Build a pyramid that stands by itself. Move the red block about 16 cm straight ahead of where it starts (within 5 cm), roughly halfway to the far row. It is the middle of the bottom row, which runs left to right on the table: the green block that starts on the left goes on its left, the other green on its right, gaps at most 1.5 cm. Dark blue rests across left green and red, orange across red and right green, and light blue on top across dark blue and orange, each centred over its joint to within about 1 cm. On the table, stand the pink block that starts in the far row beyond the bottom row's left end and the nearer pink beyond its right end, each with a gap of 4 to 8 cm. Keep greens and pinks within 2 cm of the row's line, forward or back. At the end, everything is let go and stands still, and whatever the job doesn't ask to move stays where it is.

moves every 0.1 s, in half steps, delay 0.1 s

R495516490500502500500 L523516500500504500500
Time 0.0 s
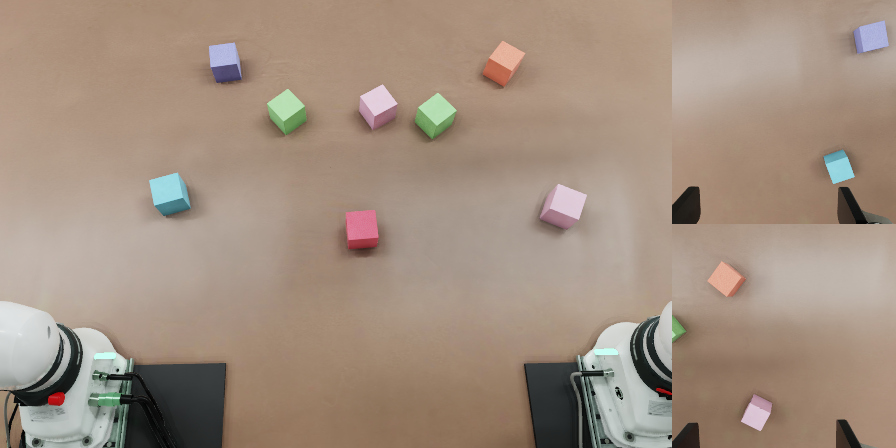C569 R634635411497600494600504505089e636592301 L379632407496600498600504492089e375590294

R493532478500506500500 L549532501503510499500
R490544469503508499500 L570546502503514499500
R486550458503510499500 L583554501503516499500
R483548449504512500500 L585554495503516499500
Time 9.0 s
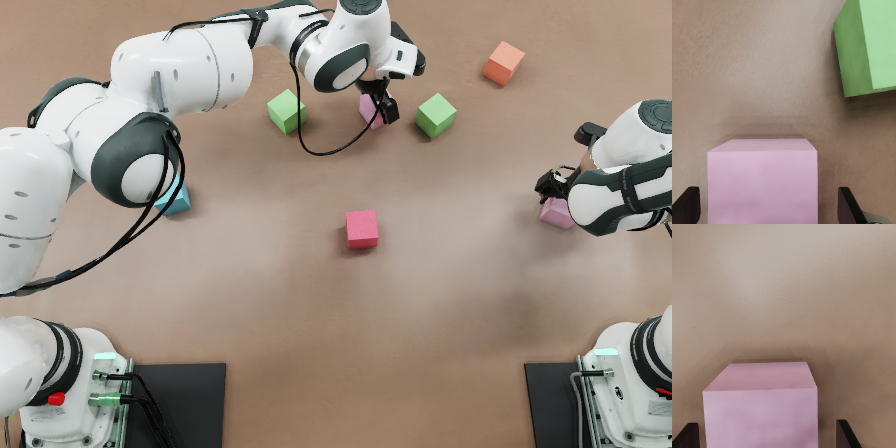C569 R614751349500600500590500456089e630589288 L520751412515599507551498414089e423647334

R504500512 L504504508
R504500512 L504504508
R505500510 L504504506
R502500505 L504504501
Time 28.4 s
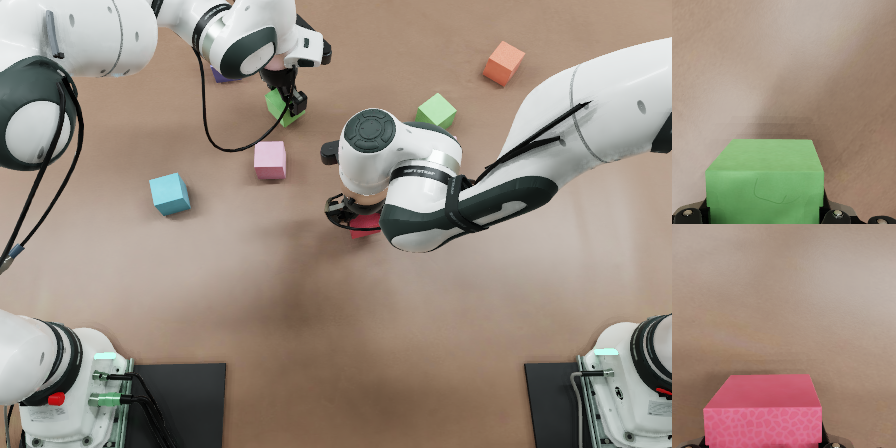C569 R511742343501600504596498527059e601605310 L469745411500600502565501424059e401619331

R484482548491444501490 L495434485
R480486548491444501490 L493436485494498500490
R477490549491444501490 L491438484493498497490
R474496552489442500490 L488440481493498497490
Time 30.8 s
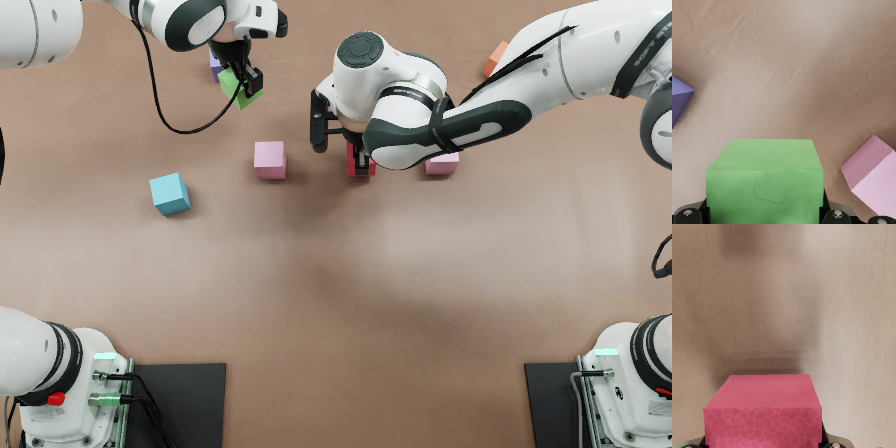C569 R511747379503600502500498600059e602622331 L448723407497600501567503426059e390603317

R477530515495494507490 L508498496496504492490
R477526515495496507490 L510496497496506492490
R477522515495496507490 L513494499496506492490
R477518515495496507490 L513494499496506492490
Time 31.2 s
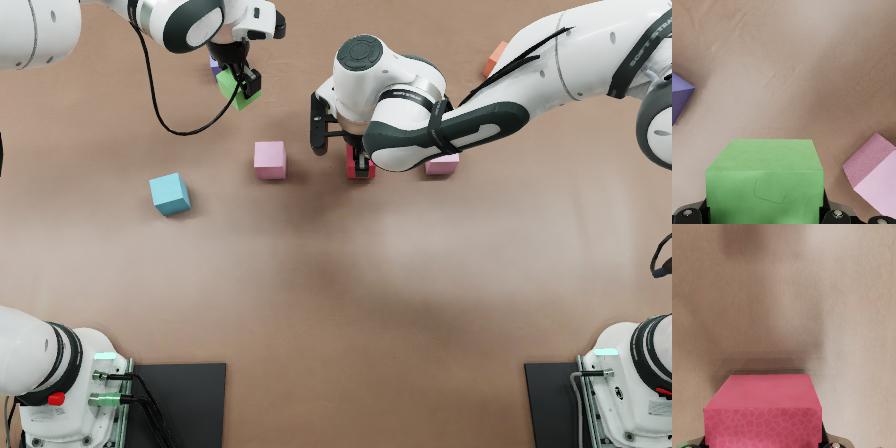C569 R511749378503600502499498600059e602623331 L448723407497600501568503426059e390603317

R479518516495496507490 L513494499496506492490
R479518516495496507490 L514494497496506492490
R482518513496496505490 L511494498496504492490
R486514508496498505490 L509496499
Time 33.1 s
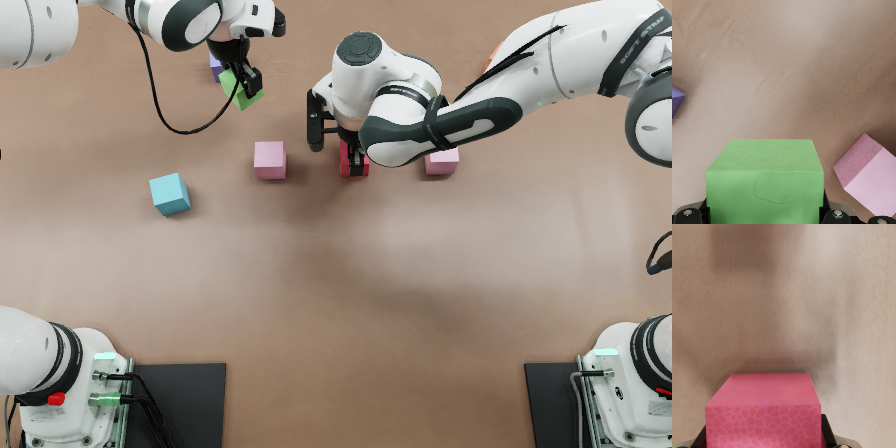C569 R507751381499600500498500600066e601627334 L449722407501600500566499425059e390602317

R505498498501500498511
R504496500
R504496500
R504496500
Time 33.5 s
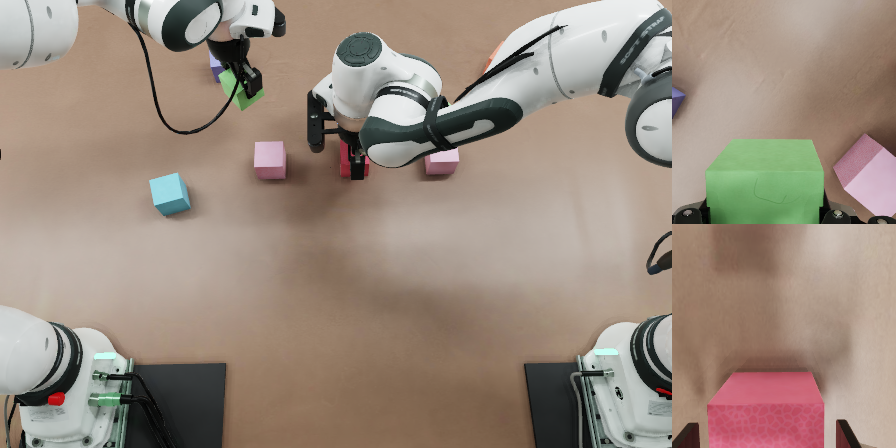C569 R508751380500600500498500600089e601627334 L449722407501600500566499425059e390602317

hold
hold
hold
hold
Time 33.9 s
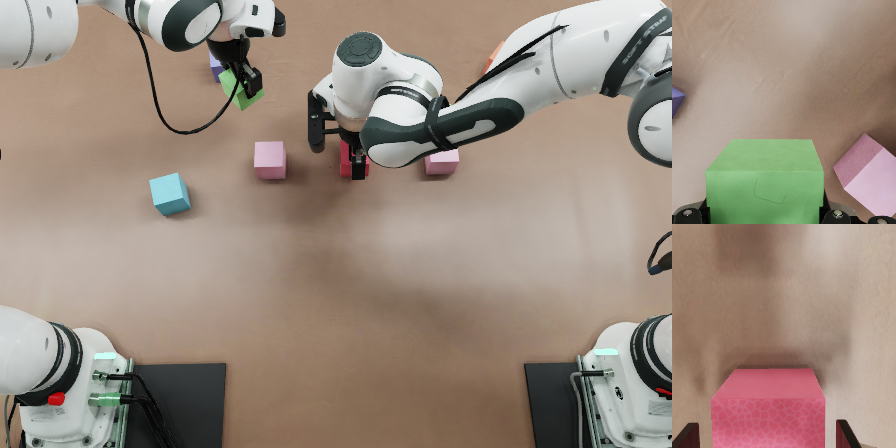C569 R508751380500600500497500600089e602626333 L449722407501600500566499425059e390602317

R499472502
R499442502
R497444501
R503426499497512501500
R508418496495522502500
R508428495495524502500
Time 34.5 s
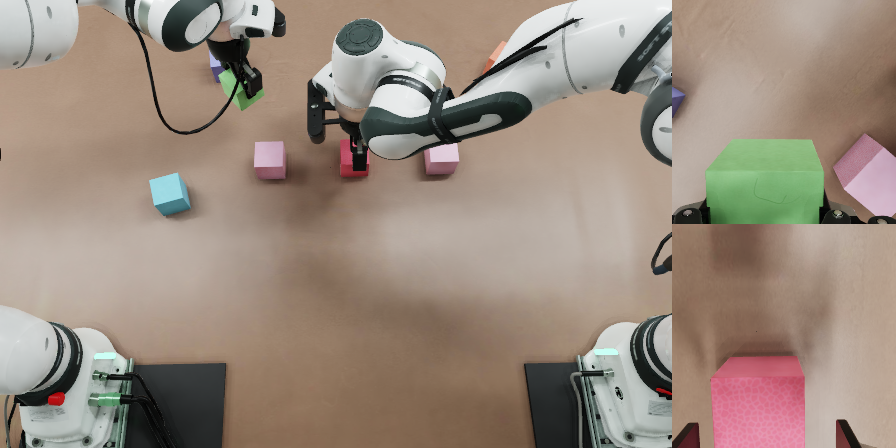C569 R509742382501600503499497600089e603622331 L449722407501600500566499425059e390602317

R523434502495530502500
R536440507494538504500
R552450515492542504500
R563456521494546504500
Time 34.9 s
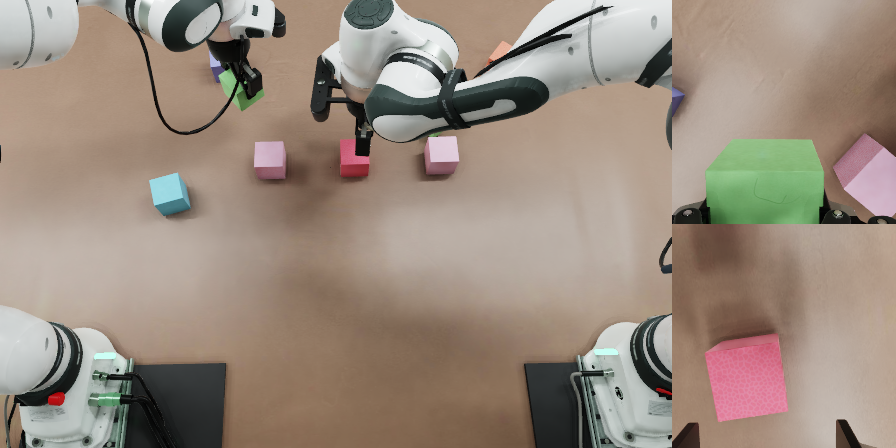C569 R512733385502600503511497599089e606617328 L449722407501600500566499425059e390602317

R569466526494546504500 L521504489500512500490
R569472528494546504500 L544508474500522500490
R568478530496546505500 L564512460500532500490
R567482532496546505500 L575516453502538501490
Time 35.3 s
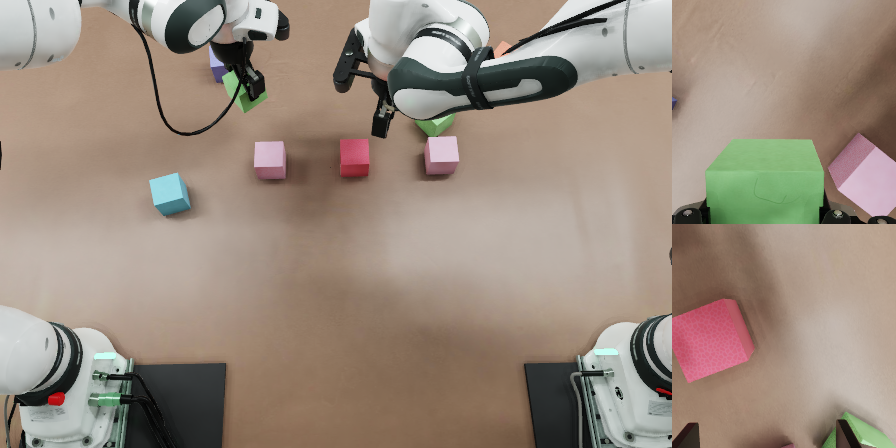C569 R525727391502600502535498594089e612611326 L452723405501600499562499421059e390603317

R567486533498546506500 L574516451503542503490
R564488535498546506500 L569518453503542503490
R561492536497546507500 L564518455505542504490
R559496537499546508500 L560518458505544504490
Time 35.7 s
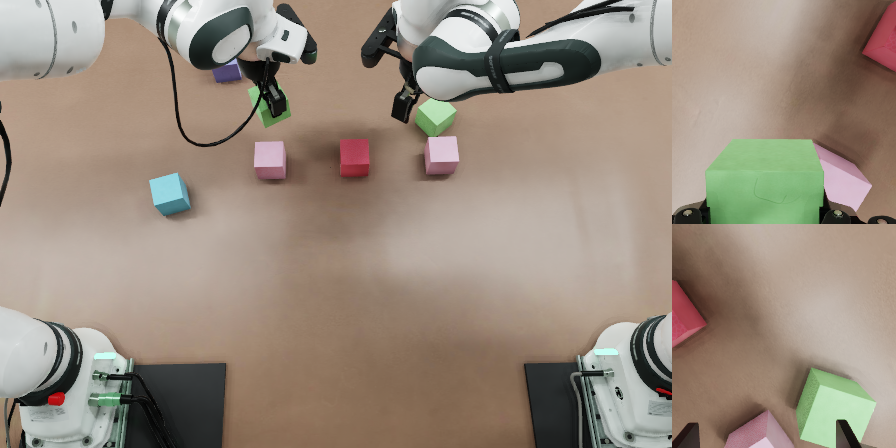C569 R539725398504600500554498584089e617608324 L465725397502600498546497411059e393604317

R556500538499546508500 L560518458505544504490
R556504540501546509500 L562518459505544504490
R539504532501534509500 L562518461505542504490
R521504523501522509500 L558516466505538504490
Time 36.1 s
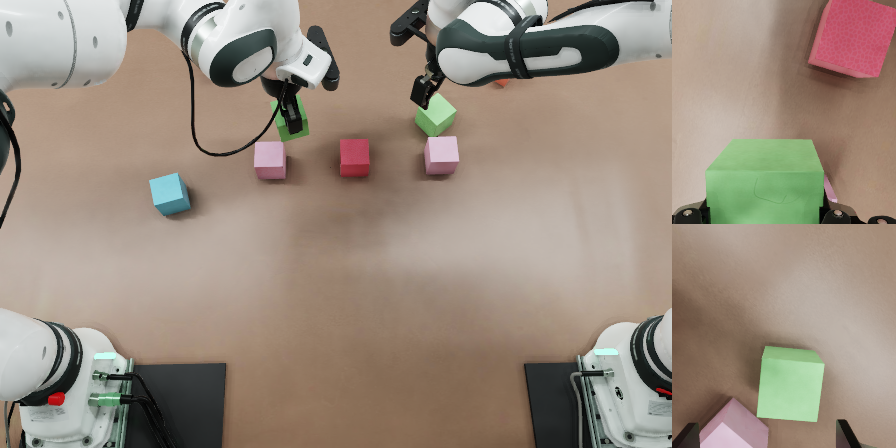C569 R551726404504600500571497571089e620607324 L475727389502600498527497404059e396605318

R504502512499512508500 L545514476505532504490
R488500504499508508500 L538512484505528504490
R481498499499506508500 L532510488505524504490
R479496499499506508500 L527510491505522504490
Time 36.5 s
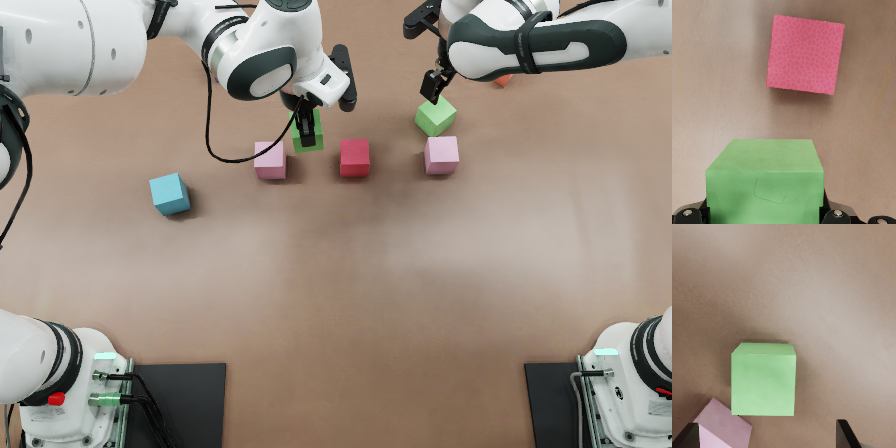C569 R555727406504600500574497567089e621607324 L483729384502600497513497401059e399606318

R478496500499506508500 L522508491505520504490
R478496500499506508500 L519508494505518504490
R478496500499504508500 L511506498505514504490
R482496502500504506500 L511506498505510504490
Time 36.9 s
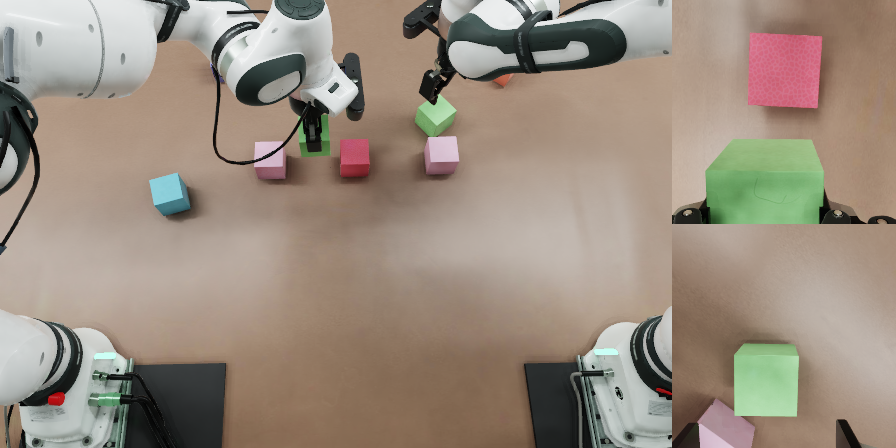C569 R554727406502600499575498566089e621607324 L486730382502600497506497400059e401608319

R489498502 L511506498505508504490
R493498502 L515506495505508504490
R496500500 L515506495505508504490
L510504497505506504490
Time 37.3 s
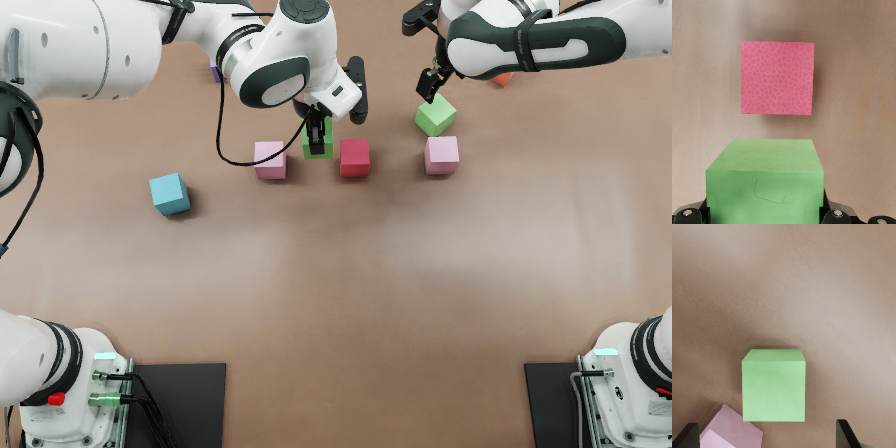C569 R553726406500600499576500565089e621607324 L488731381502600497504497400059e401608319

L506504502505504504490
L500502504505504504490
L500502504505504504490
L499502504505504504490
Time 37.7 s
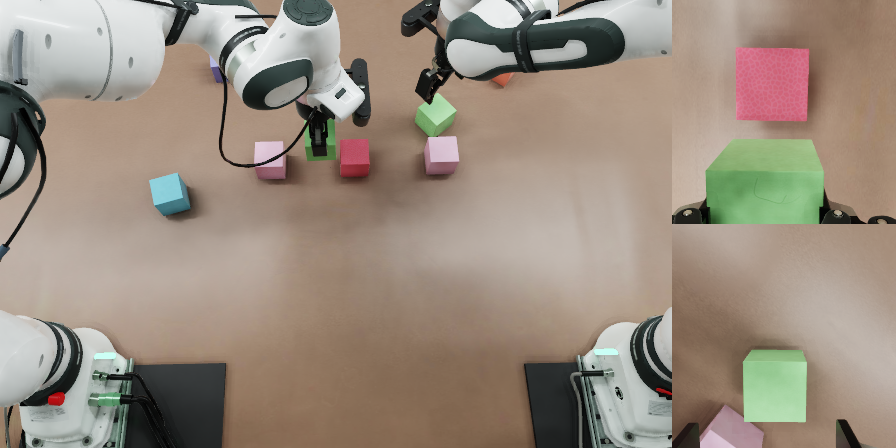C569 R552726406500600499576500565089e621607324 L489731380502600497504497400059e402608319

L501500503505502504490
hold
hold
hold
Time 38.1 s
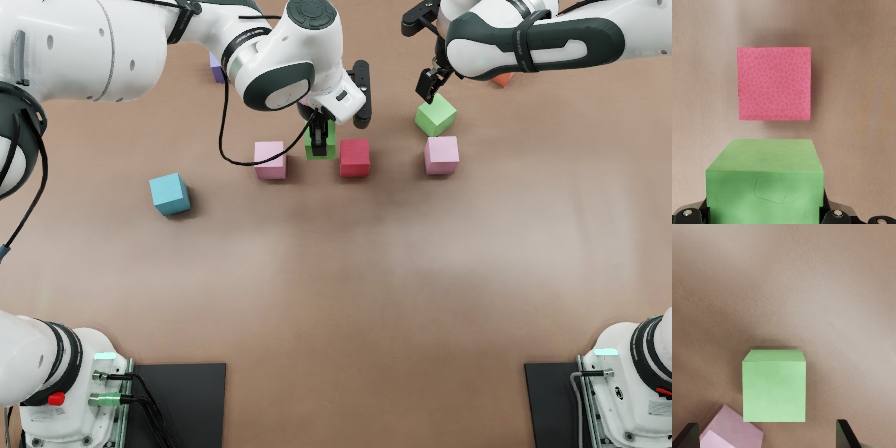C569 R553726406500600499576500565089e621607324 L489731381501600499501499400059e402609319

hold
L496500500
L496500500
R499528502 L496524500
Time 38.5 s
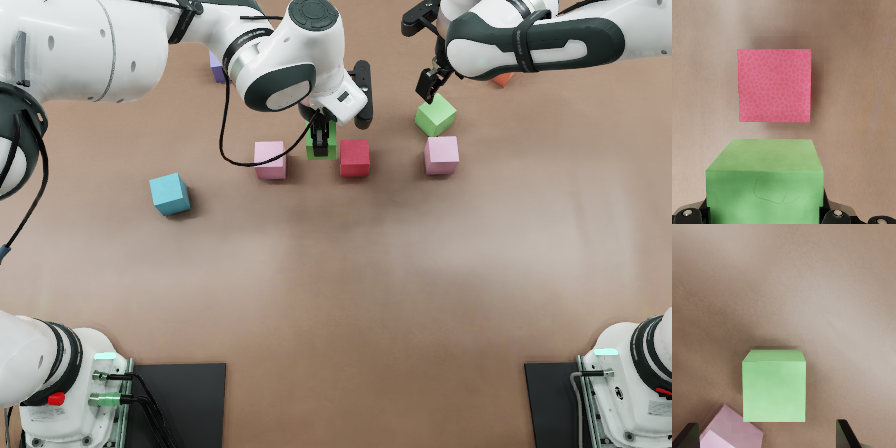C569 R553726406500600499576500565089e621607324 L489731381500600500502500400059e403609320

R499558502500502500500 L498548499
R499586502 L500568500
R498602499 L504576500
R499592502 L508564501
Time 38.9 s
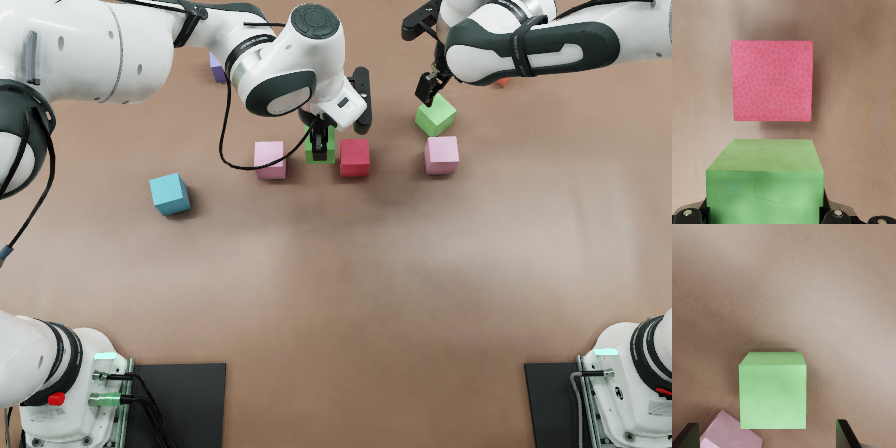C569 R553731406500600499577501564089e620608325 L488737380499600499502499400059e403611321

R500580504 L507550503
R500566506 L509536505
R502556507 L508526507
R500550506 L506520507
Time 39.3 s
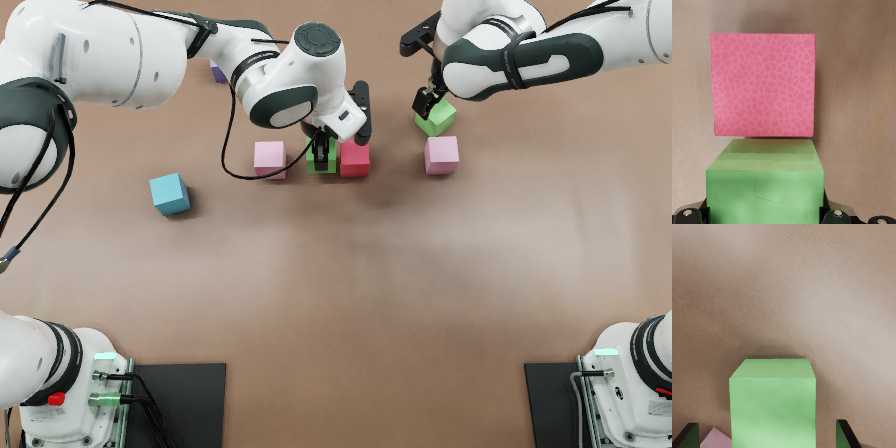C569 R553742405499600498577502563089e619612329 L489746380499600498502498400059e406615325

R500544506 L506518507
R500538506 L504514506
R500536506 L505514504
R502536507 L505514504
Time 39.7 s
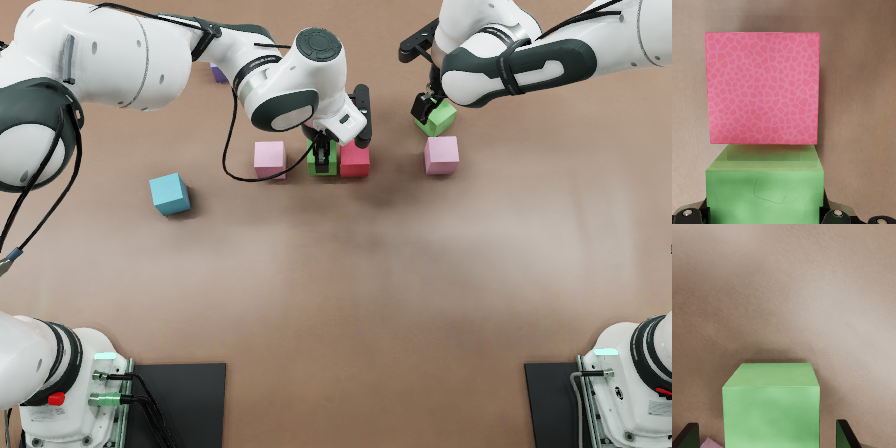C569 R552746405499600498577502563089e618614331 L489748380499600498502498400059e406616326

R502536507 L507514505
R500538506 L507516505
R500534506 L506512507
R500528506 L504508506
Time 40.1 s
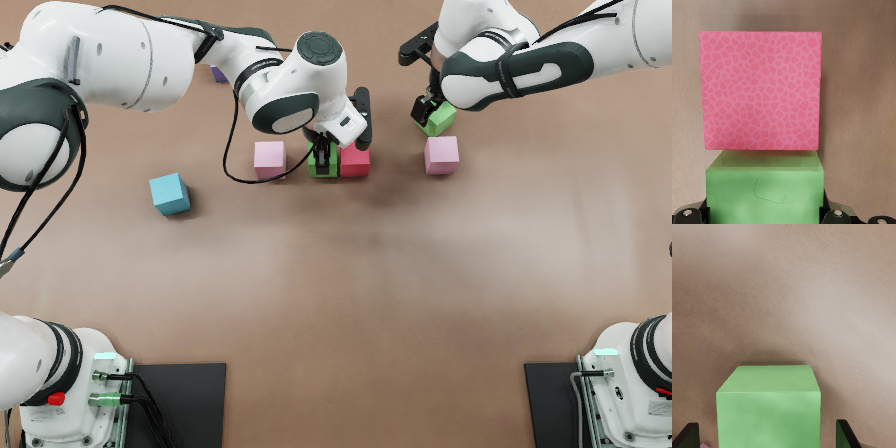C569 R553748405499600498577502563089e618615332 L489750380499600499502499400059e407617326

R499522508 L504504506
R499518508 L502502505
R497516507 L502500505
R496512505 L502500505
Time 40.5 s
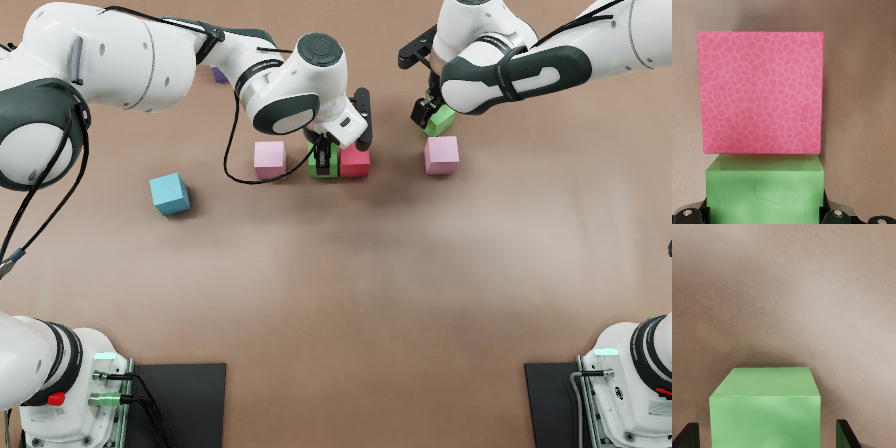C569 R553750406500600499577500564089e618616333 L490751380499600499503499400059e407618327

R496506505
R496502505
R497498503
R498496499
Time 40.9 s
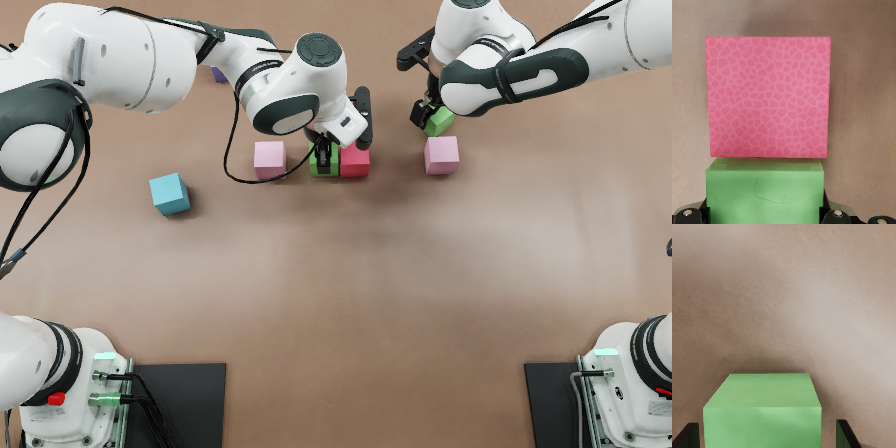C569 R553752406500600500577500564089e617617334 L490751381500600500503500400059e408618326

R499496497
R500498496 L497500497
R500498496 L497500497
R501498496 L497500497
R501498496 L497500497
R503498497
R503498497
R503498497
R503498497
R503498497
R503498497500502500460 L498498499500500500530
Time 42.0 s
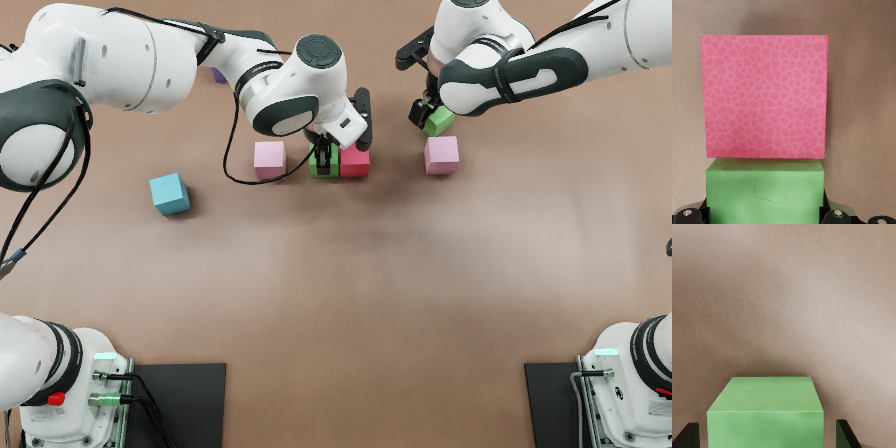C569 R552751407500600500577500564089e617617334 L490751381500600500502500400059e408618326

R503498497500502500460 L498498499500500500530
R503498499500502500460 L498498499500500500530
R503498499500500500460 L498496499500500500524
R503498499500500500460 L498496499500500500511
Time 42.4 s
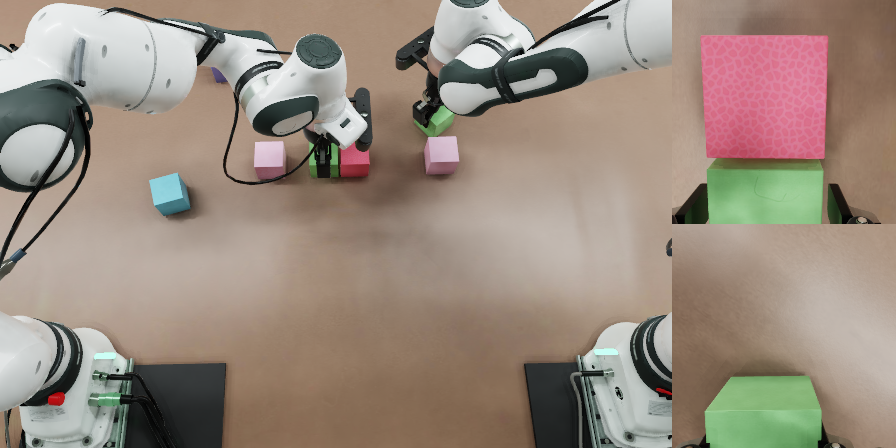C569 R552752406500600500577500564058e617617334 L490751381500600500502500400083e408618326

R503498499500500500460
R503498499500500500460
R503498499
hold
hold
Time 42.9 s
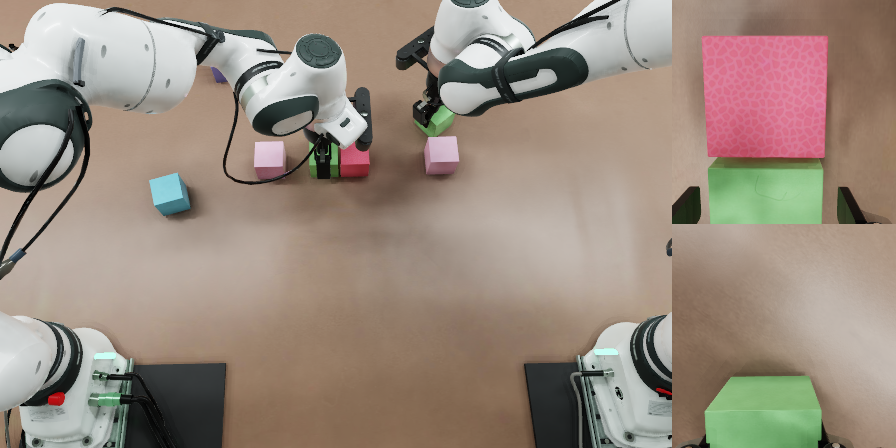C569 R552751407500600500577500563059e617617334 L490751381500600500502500400089e408618326

hold
hold
R501480496 L500470500
R501460496 L500438500
R501436496 L489406511
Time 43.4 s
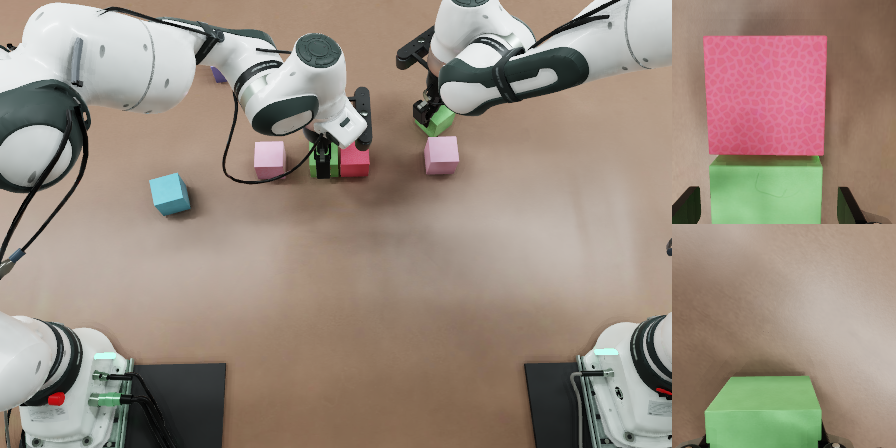C569 R552751407500600500577500563059e618617333 L490750381500600500502500400089e407616325

R501416496 L479386516498498499500
R502406494499498502490 L462398528496498500500
R499404491499496502490 L449420539
R491420484497484503490 L443450545492500499500
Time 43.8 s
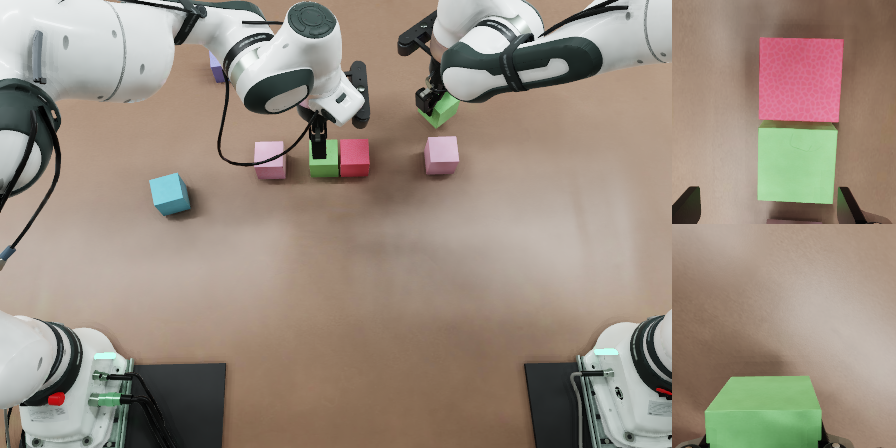C569 R553739408502600501577498563059e619612329 L487735386499600503505503400089e403611322

R485438477497474503490 L443470549493500497500
R473460469496466505490 L445482550493498497500
R466474464494464504490 L446484553493500497500
R462484460493462506490 L448482553493500497500
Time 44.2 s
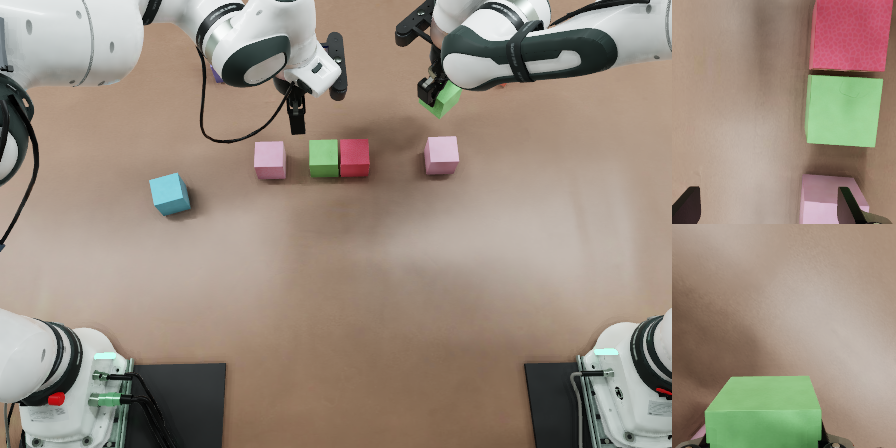C569 R551729406503600502570497572059e620608325 L476729395499600503507503400089e398608321

R460488459494462504490 L449480558493500497500
R460492459496462505490 L451480563493500497500
R460494459496462505490 L451480567493500497500
R460496459497460503490 L453484570493500497500
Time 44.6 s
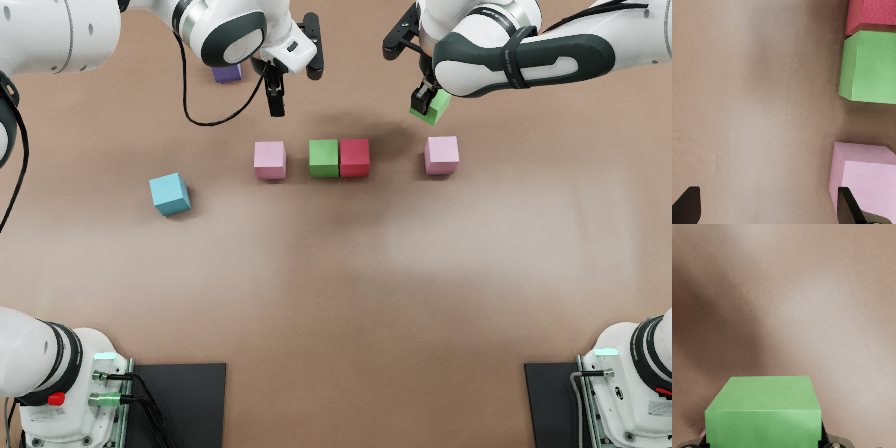C569 R545728400502600501556498583059e619607324 L466727404499600503510503400089e394608322

R459496461497460503490 L452488572493500495500
R460498464499460502490 L456494573493500495500
R460500464499460502490 L458500574493500495500
R459504466499460502490 L459506574493500495500
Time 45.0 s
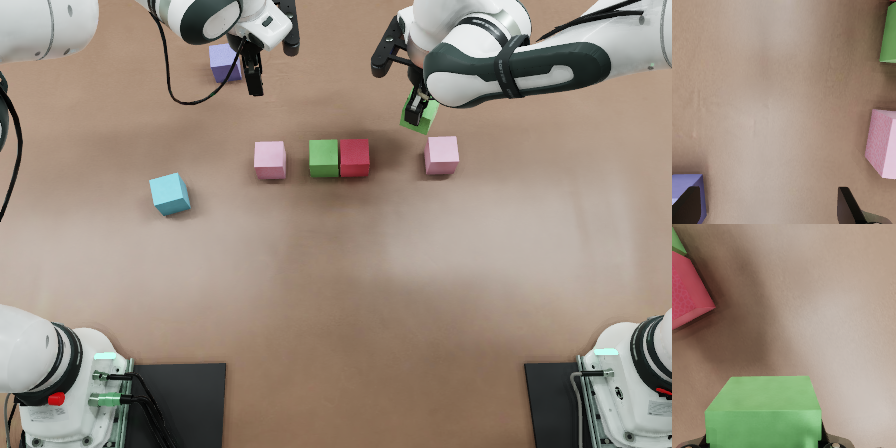C569 R539728394501600500540500592059e618607323 L455724414498600503512503401089e391608324

R461506468502458501490 L461510577491500495500
R460508470502458501490 L460512579491500495500
R458510469502458501490 L461514582491500495500
R455514471501460503490 L461516582492500493500
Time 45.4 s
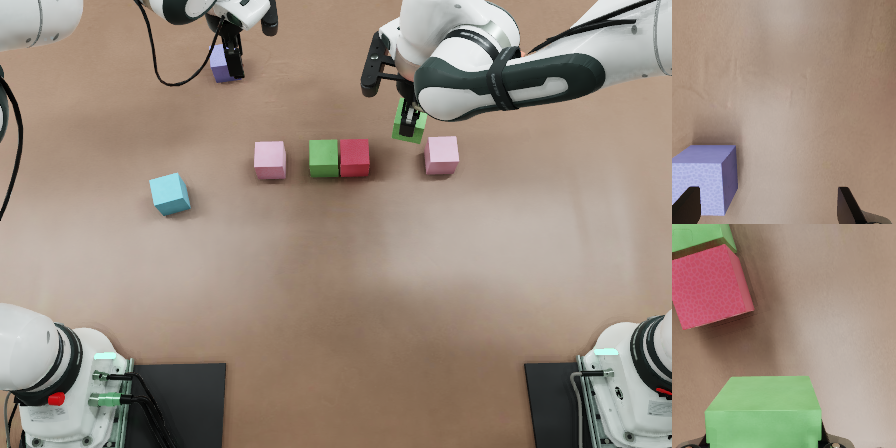C569 R534728388501600500522500597059e617606322 L445723424497600503514503401089e388610327

R457516473499462502490 L468518575492500493500
R464516482499470502490 L479518561492500493500
R467518490499476504490 L487518553492500493500
R472518496499480504490 L494516545493502495500
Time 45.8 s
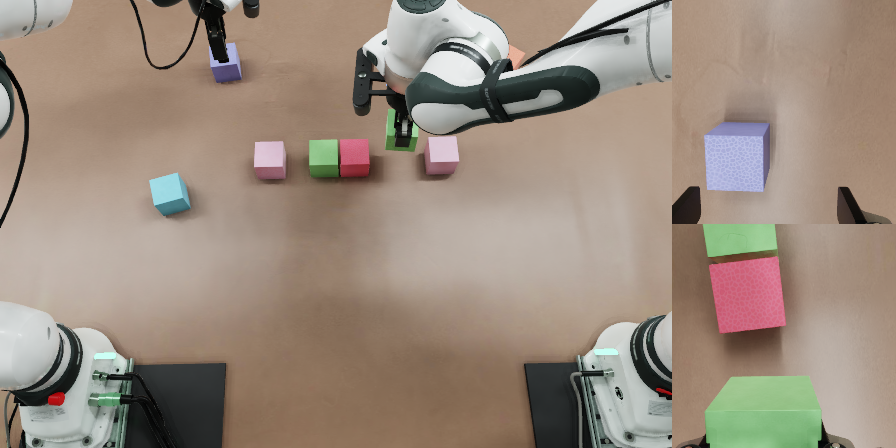C569 R530728383502600500507500600059e615606321 L436724434498600503516503401089e386614331

R475518497499484504490 L495516541493502495500
R475518499499486504490 L497516537493504495500
R475516499499488504490 L498516533494504493500
R476516502499488504490 L502516529494504493500
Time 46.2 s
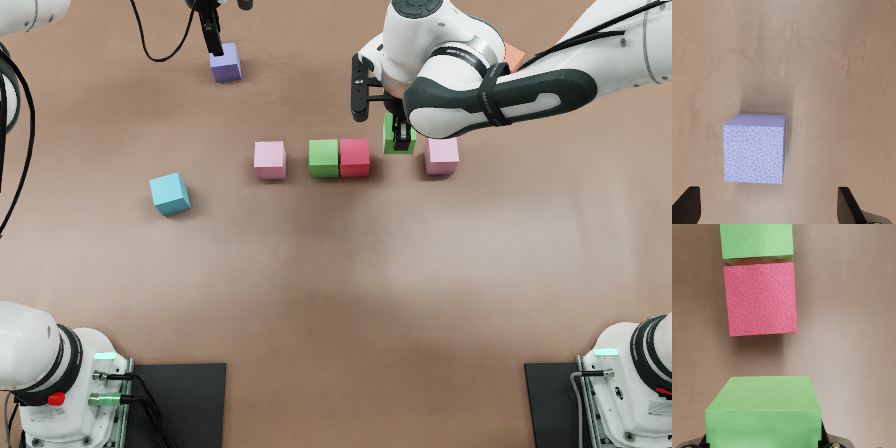C569 R529729382502600500502500600059e615607322 L433724438498600503517503402089e386616334

R474516501500490504490 L503516527494504493500
R474516501500492504490 L502516524493504495500
R471516498500492504490 L501516526493504495500
R471518498499494504490 L501516526493504495500
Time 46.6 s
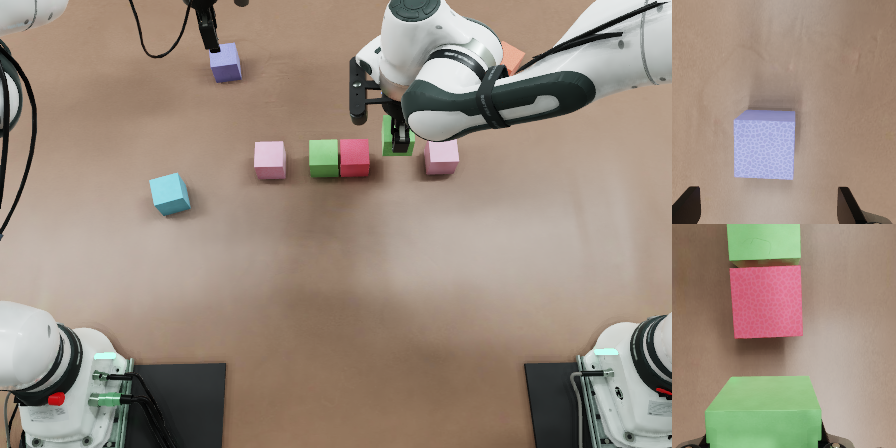C569 R528729381502600500500500600059e615607322 L431724440498600503518503402089e385617335

R472516500499494504490 L504516523494504493500
R475516504500496504490 L508516518494504493500
R478514507500496504490 L511514515494504493500
R478514507500496504490 L514514514493504495500
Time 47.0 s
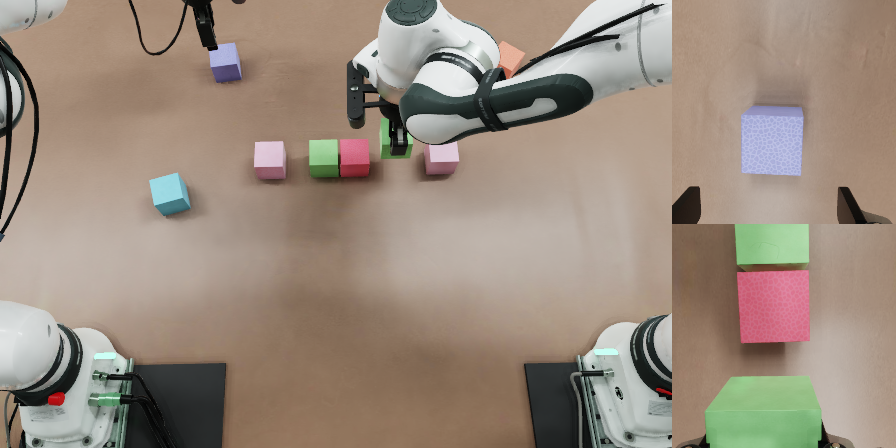C569 R527730380502600500499500600059e614607322 L430725442498600502518503402089e385618336

R478514507500496504490 L515514512493504495500
R478514507500496504490 L515514512493504495500
R480512508 L516512514496504494500
R484510509 L514504514
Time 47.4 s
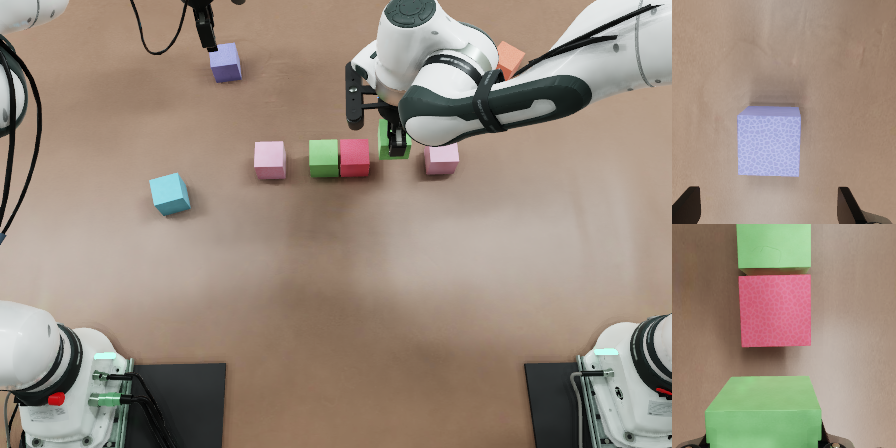C569 R526730380501600500498500600059e614608322 L430726442498600500517500401089e385620337

R489504511 L510496512
R494500511 L506490507
R497498507 L504488501
R501496503 L501490498
